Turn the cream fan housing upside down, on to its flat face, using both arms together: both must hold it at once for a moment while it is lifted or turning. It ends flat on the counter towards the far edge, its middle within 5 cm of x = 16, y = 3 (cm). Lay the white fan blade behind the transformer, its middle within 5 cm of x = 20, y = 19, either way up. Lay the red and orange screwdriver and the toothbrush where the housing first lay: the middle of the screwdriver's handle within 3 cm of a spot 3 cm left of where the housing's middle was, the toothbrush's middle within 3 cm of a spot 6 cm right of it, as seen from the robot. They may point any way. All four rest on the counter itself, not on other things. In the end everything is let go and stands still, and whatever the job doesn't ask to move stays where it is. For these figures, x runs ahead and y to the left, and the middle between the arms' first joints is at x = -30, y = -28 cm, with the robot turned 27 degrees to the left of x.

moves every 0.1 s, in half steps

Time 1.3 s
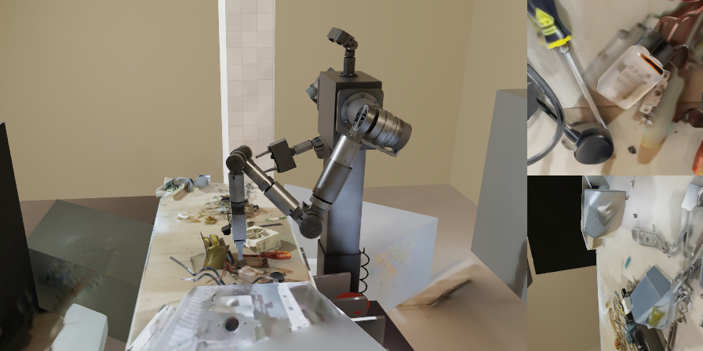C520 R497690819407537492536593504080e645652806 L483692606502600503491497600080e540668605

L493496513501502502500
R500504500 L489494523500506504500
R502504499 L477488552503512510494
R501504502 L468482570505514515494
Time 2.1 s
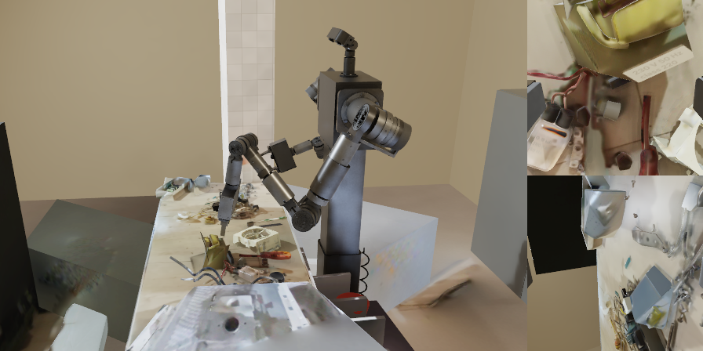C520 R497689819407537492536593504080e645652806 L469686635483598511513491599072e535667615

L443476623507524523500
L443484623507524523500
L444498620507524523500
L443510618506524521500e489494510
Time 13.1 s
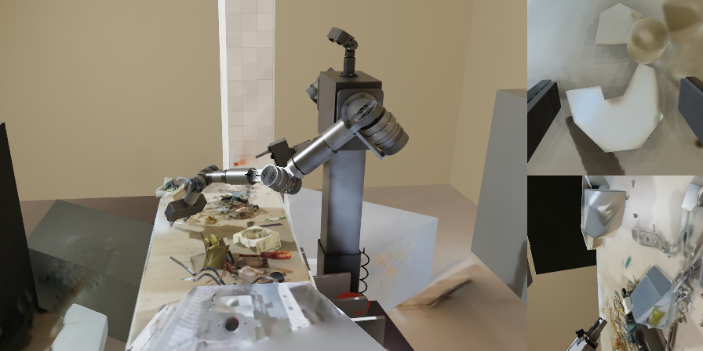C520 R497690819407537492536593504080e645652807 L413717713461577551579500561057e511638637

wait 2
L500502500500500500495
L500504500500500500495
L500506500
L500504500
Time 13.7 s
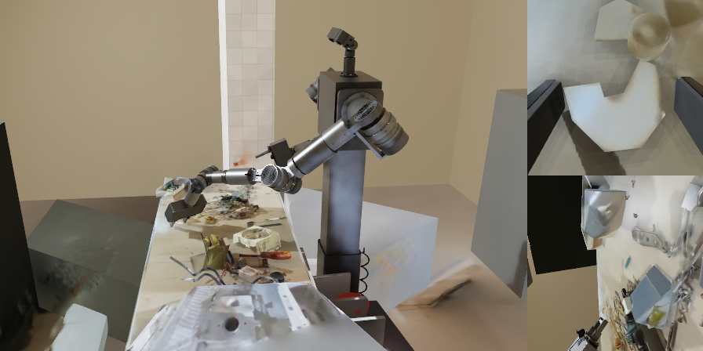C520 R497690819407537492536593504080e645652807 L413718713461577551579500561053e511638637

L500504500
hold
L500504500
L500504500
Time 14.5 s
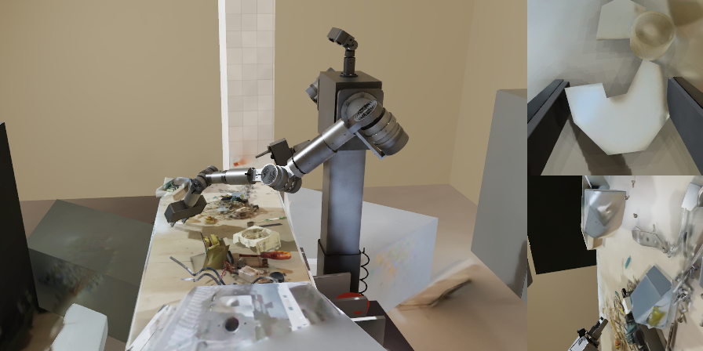C520 R497690819407537492536593504080e645652807 L412718713461577551579500561046e511638638

L500500500500500500493
L500500500500500500493
L500500500500500500493
L500500500500500500493
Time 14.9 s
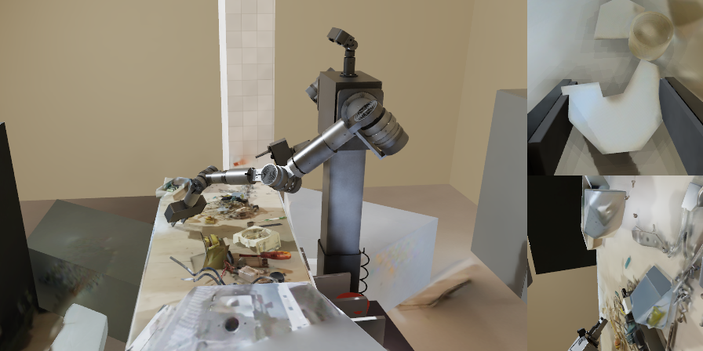C520 R497690819407537492536593504080e645652807 L412718713461577551579500561038e511638638

L500500500500500500495
L500500500500500500495
L500500500500500500507
hold
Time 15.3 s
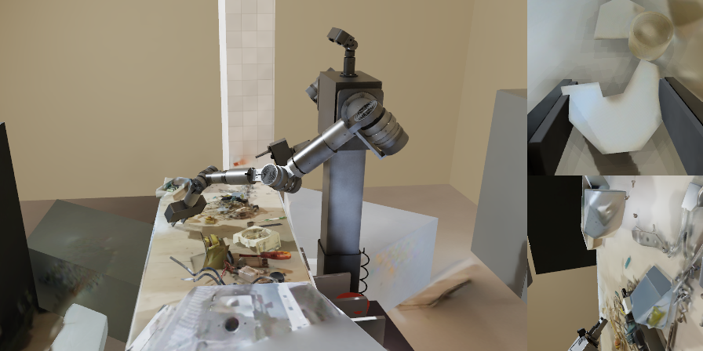C520 R497690819407537492536593504080e645652807 L412718713461577551579500561038e511638638

hold
hold
L500492496500498500500
L502482490
L504474471499492498500
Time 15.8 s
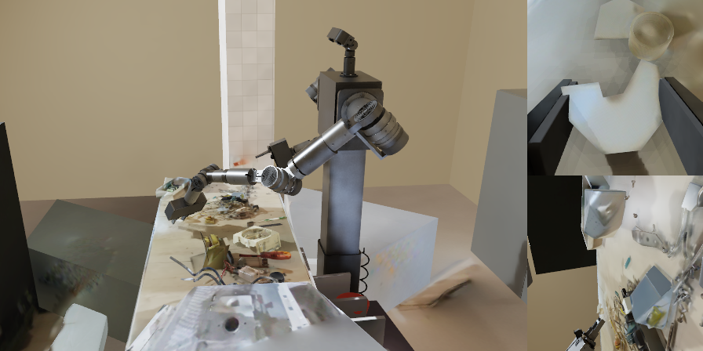C520 R497690819407537492536593504080e645652807 L413715712460577551578499563038e511640634

L504468455498486496500
L509468428496478496500
L511468410494472492500
L513480388491466491500e528538439
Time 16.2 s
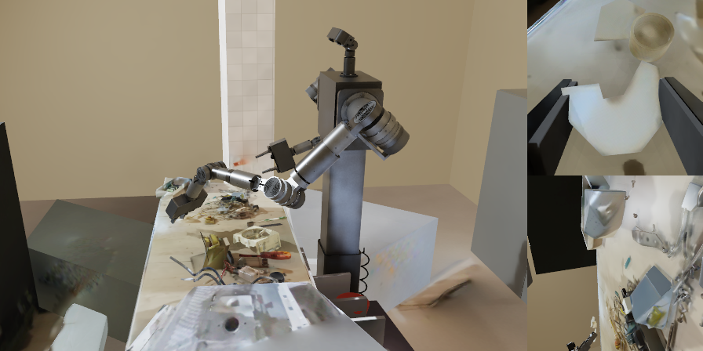C520 R497690819407537492536593504080e645652807 L415708697456581540565498576038e514645621

L514484377491460491500e533540450
L517494377494458487500
L515496378494460487500
L514502399494468492500
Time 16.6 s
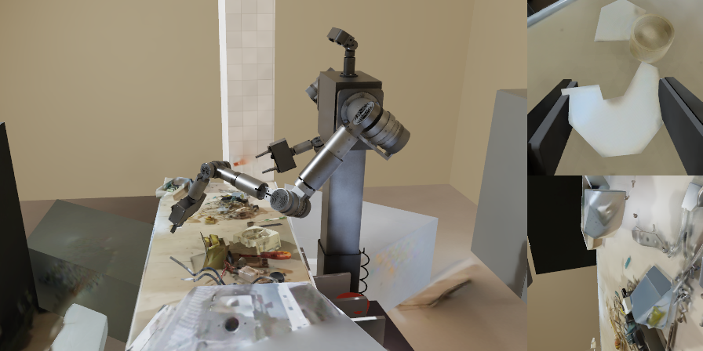C520 R497690819407537492536593504080e645652807 L418706672454586522539497592038e519650612

L513512415495474494500
L513524437497482495500
L513532451498488496500
L513534467499494498500e521522494
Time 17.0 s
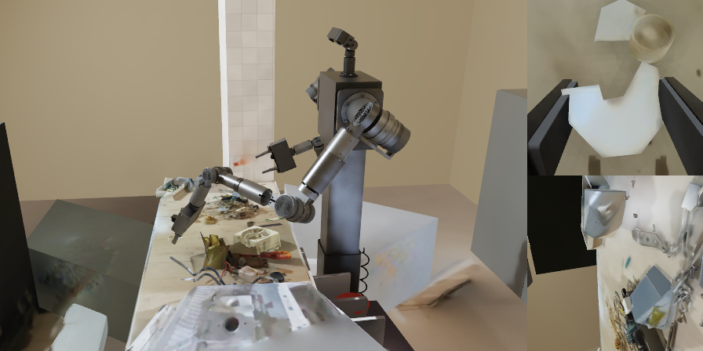C520 R497690819407537492536593504080e645652807 L420710661455588515528498596038e522653607

L511532477e519520497
L510524488
L504516491499498498500
L502506495499498498517
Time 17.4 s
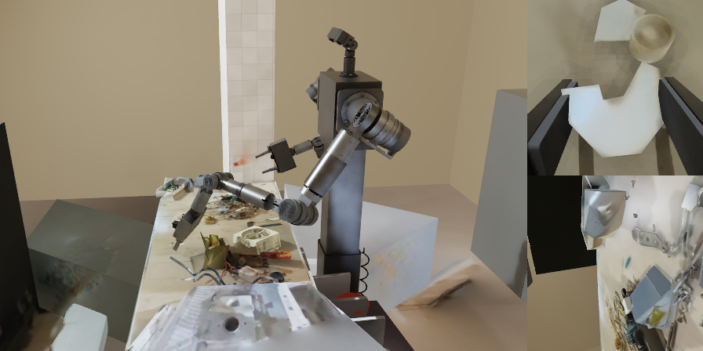C520 R497690819407537492536593504080e645652807 L422715657455588514527499596043e524656606

L502502499500500500517
L500500500500500500506
hold
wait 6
L501490502
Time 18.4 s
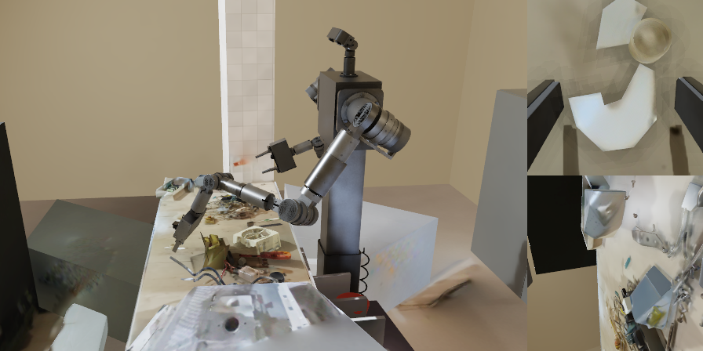C520 R497690819407537492536593504080e645652807 L422715657455588514527499596054e524656606

L502480504
L504462504
L506446508
L515434513499492498496
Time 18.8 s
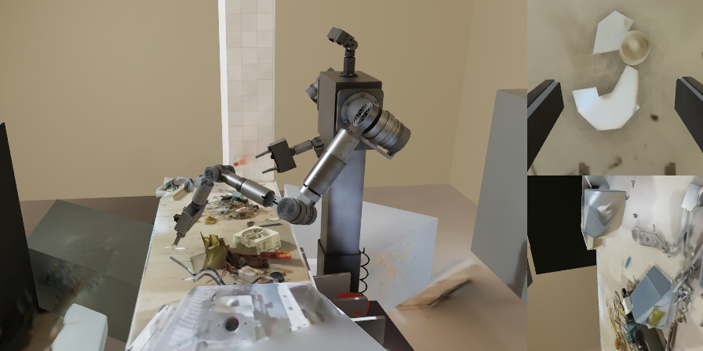C520 R497690819407537492536593504080e645652807 L424707657456589512525499597053e523654606

L526424516497484495500
L538428523497476490494
L548434530497468486495
L563444536497458481495
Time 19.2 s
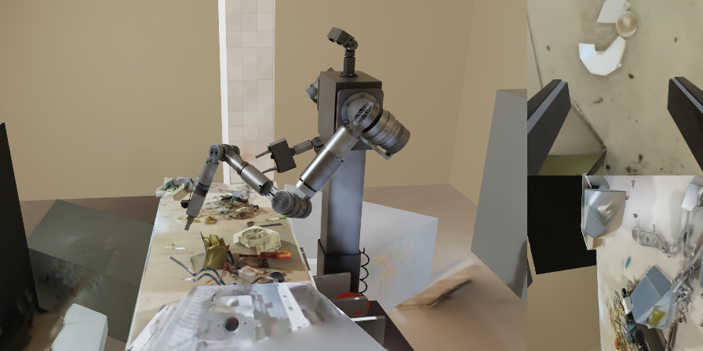C520 R497690819407537492536593504080e645652807 L432695660463593502506500600047e519651612

L571450538496450478500
L582462539496452478500
L591468535496456478500
L603480527498460479495
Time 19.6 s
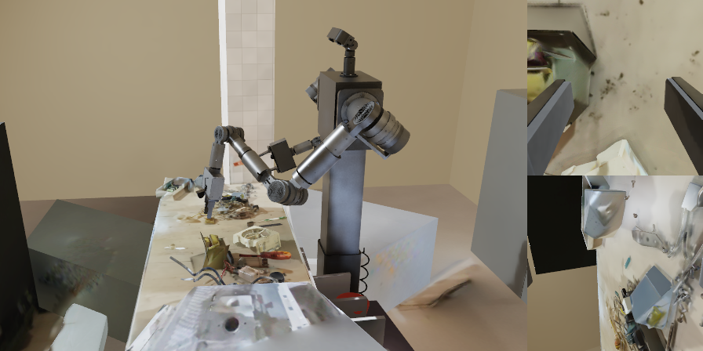C520 R497690819407537492536593504080e645652807 L453686665484598486466508594043e517649629

L609488521497462481495e514516533
L621500513498466483500e524528517
L625504504497470486500
L624516503497474486500
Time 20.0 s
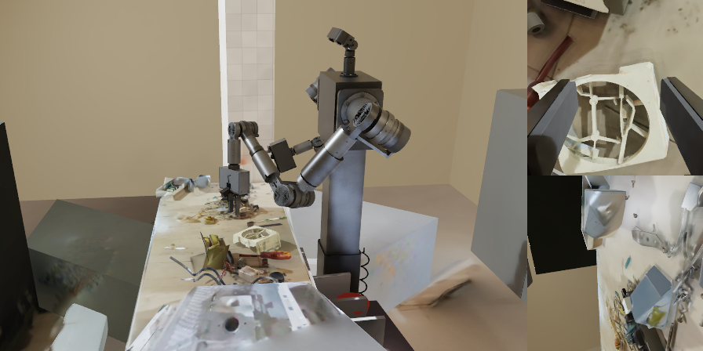C520 R497690819407537492536593504080e645652807 L478685667500598481444516581040e523656635

L620524503499476485500
L600526499501482488500e540542491
L582526499501488493500e530532474
L551522486498494496500
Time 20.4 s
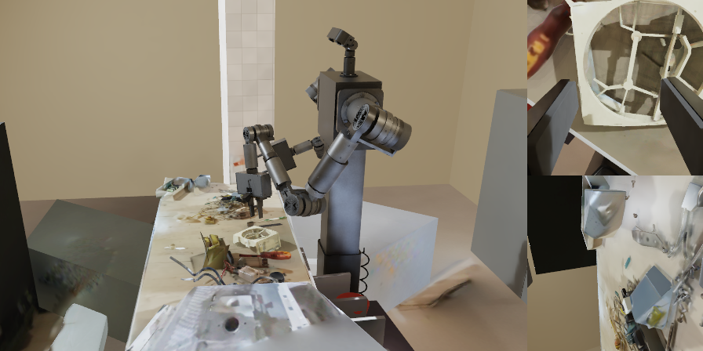C520 R497690819407537492536593504080e645652807 L497690667509598482435520573040e531664635

L531522491
L516512496
L506504499e494496483
Le490494485
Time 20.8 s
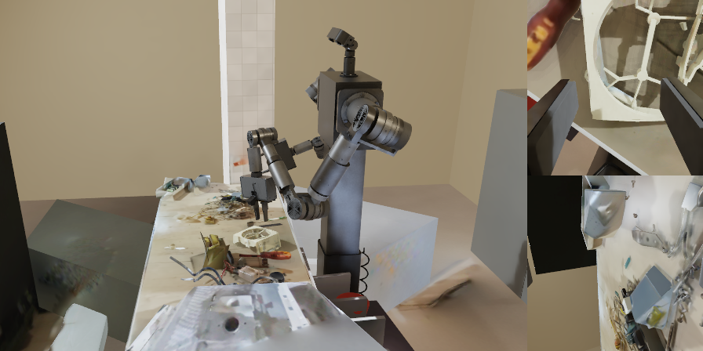C520 R497690819407537492536593504080e645652807 L501692666511598482435520573040e533666633

L497500495
L500500500
hold
hold
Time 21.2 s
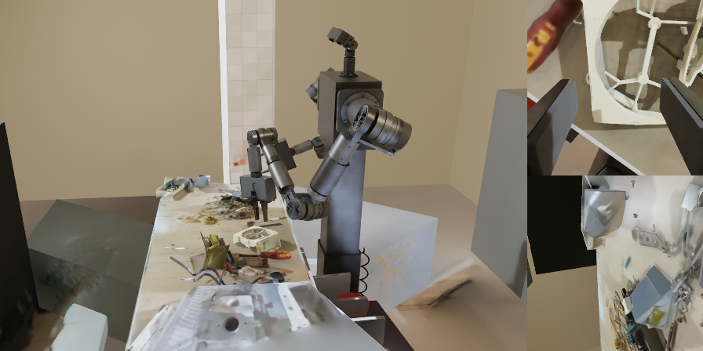C520 R497690819407537492536593504080e645652807 L500692666510598482435521573040e533666632

hold
L504510491499500503500
L510522484501500506500
L517544471504500509500
L523560462505498511500e540530415
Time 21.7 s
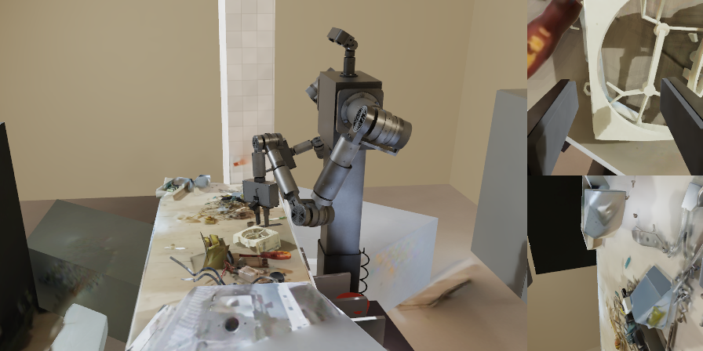C520 R497690819407537492536593504080e645652807 L502698663504599485434514573040e537669625

L522564464502498508500e539526422
L516562470
L510546484
L506528490
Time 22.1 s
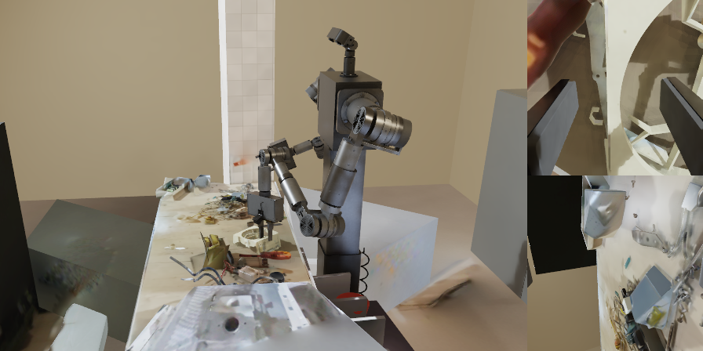C520 R497690819407537492536593504080e645652807 L504708658501599485433512573040e543673615

L503512496500500500460
L502504499500500500460e512508505
L500500500500500500480e508506507
hold
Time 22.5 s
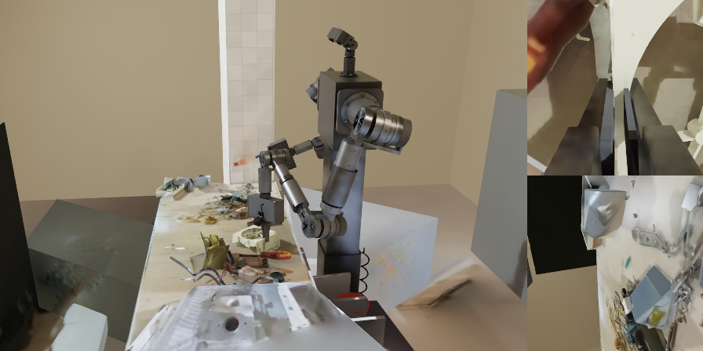C520 R497690819407537492536593504080e645652807 L504709657501599484433512573004e544674615

hold
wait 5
R500496487501498502495 L500500504
R498492474501494502495 L502498508
R498486447500488504492 L501490515
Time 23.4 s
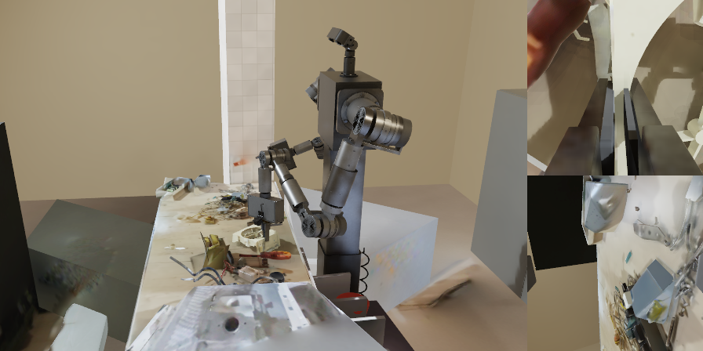C520 R497689816407536490536593505077e645652806 L504709658501599485433512573004e544674616

R498478429499484507494e509494527 L497482521
R499472404499480507492e508496530 L487464531502502504497e486494543
R499466386501476511493 L479450538504502504497e477486547
R497462378502474513492 L459438547511504508497
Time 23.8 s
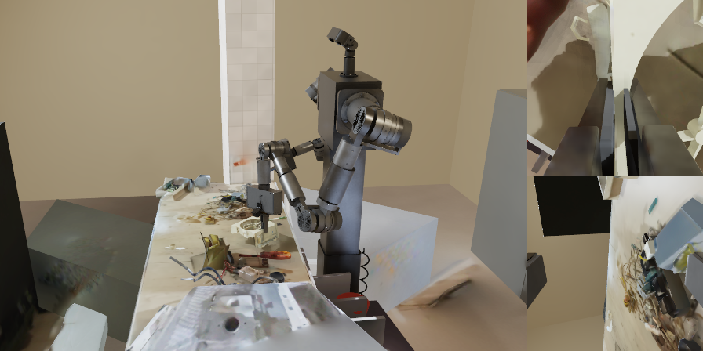C520 R496683794408530475528595511065e646652811 L502702665499599487434510574004e540672623

R496462377501472511494 L439428548516508514497
R485458385499472512493 L418430550525512523497
R475454392500472513495 L404436550530514530497
R455450402501472515494 L396444538535516534497
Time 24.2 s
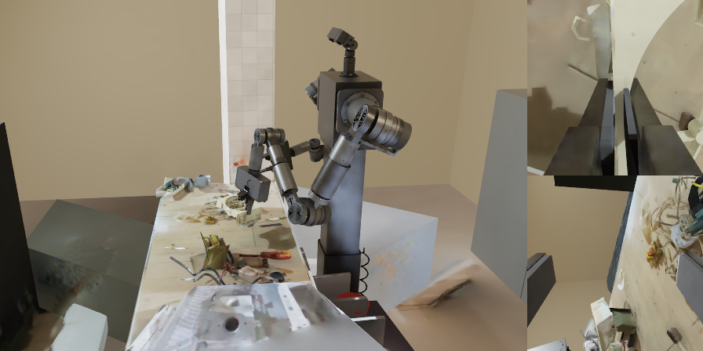C520 R493675770413523456517597517057e639660809 L484688677481598508442482580003e534667623

R439446410501470515495 L394452533538518537497
R420438421500468518493 L394462520540520540497
R409436429501468520494 L395468514544520543497
R405434431501468520494 L399476508545520540497
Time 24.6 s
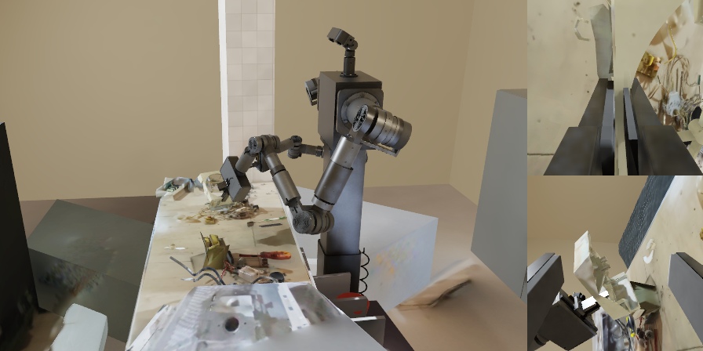C520 R479664752425514435502598519049e612677807 L461678684457579544469441574003e538669610

R404434429501466520495 L399478508544520538497
R404434429503466519494 L396476507545518540497e547522470
R404432429503466519495 L397478509545520540497e530512480
R405432431501466520493 L398478511546518538497
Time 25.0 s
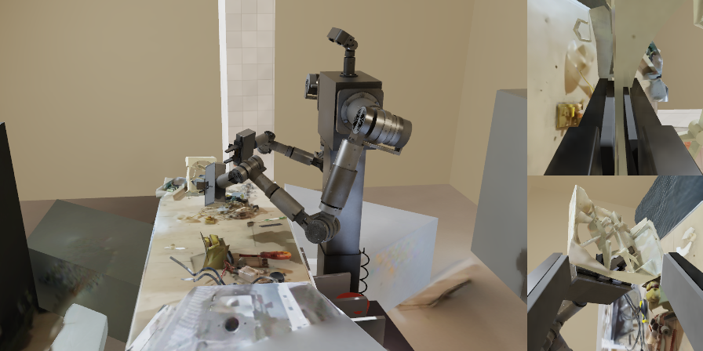C520 R462654739440508420487597519043e578686809 L442671688448547571500416555003e546672603

R405434431500466518495 L394476508546518538497
R407434430502466517495 L406478504538516532497
R409434429502468517500 L413478501533512526497
R423442440501472515500 L440478505524508517497
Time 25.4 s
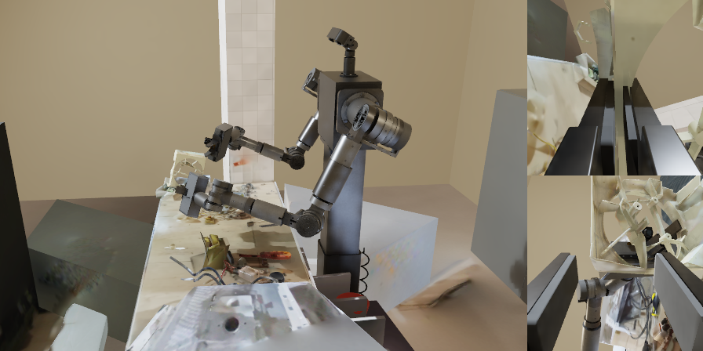C520 R442641723464503407470594514036e540679807 L422668690451509587529408526003e537666604

R436450449499476512500 L459480507519506511497
R455466464499484507500 L480488505510502506497
R470474477500490504500 L490492503
R486488489
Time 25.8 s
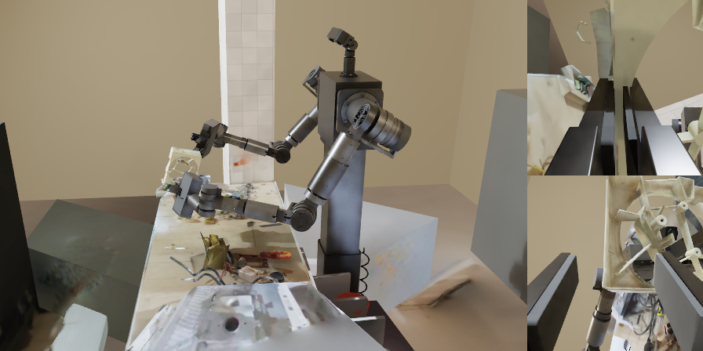C520 R434635717474501404464593511036e524671804 L418666690452502588534408520003e533664609

R496494496
hold
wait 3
R498500492503500501495
R497498481503500501495
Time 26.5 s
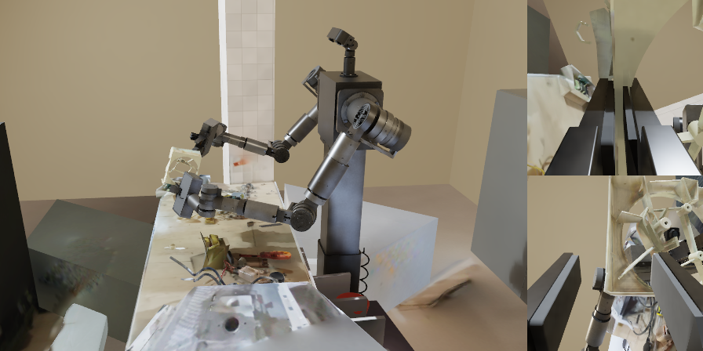C520 R434635715474502403464592511033e523670803 L418666690452502588534408520003e533664609

R495494467504500500500
R492494453505502497500
R491494446
R491496442503500501500
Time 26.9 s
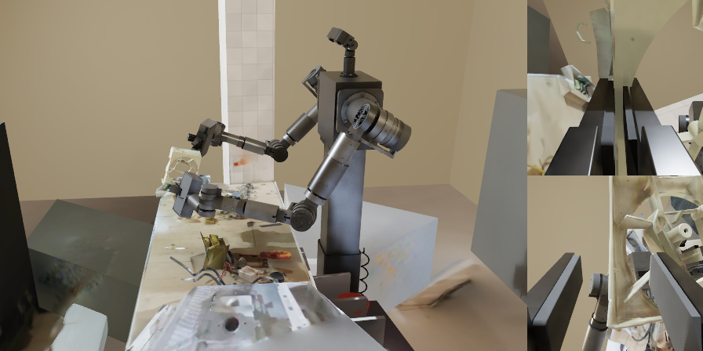C520 R432635706473505404465592515032e521668798 L418666690452502588534408520003e533664609

R491498451
R492498462
R494500474
R497498481
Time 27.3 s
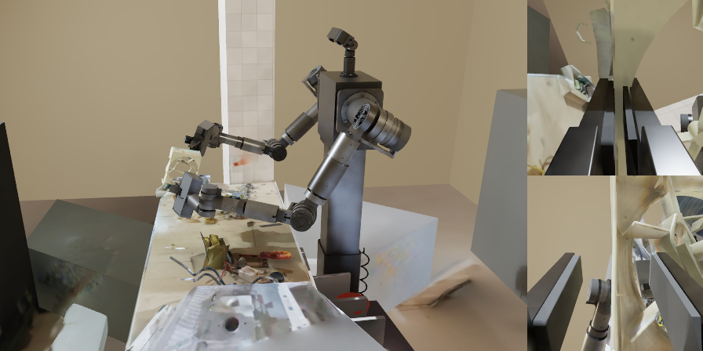C520 R430635699473506404465592515032e519665794 L418666690452502588534408520003e533664609

R500498491500498500469
R499498498500498500469e495498507
R498500501500500500488
hold
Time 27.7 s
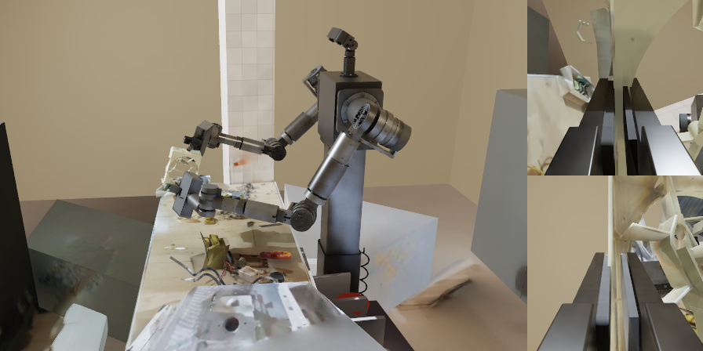C520 R430635698474506404464592515004e518665795 L418665690452501588534408520003e533664609

hold
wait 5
R504498500505500502497 L502498504504500503497
R509496500509500504497 L504496507507500505497
R515492499513498509497 L507494514515498508497
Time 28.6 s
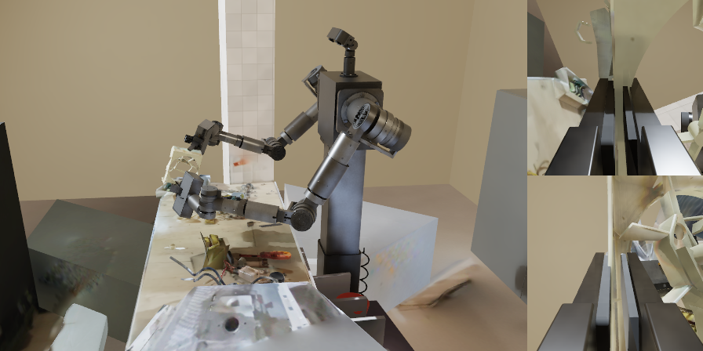C520 R431634698473508404463591518004e518665795 L419665691452499588536408518003e533664611

R520492499520496513497 L510492520519496511497
R516492501516496510497 L507494519517496507497
R512494501511496508497 L504496513512496505497
R506498499504498504497 L504498507506498504533
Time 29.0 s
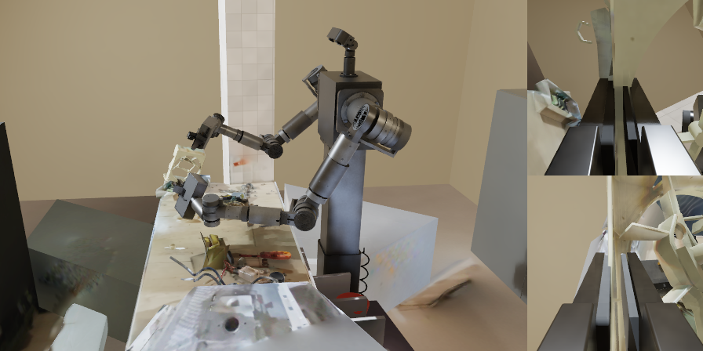C520 R434634698475518405456586527004e515663798 L420663694450485586542410509010e536668618

L502500504503500501533
L500498500502500499518
hold
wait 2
L504500491
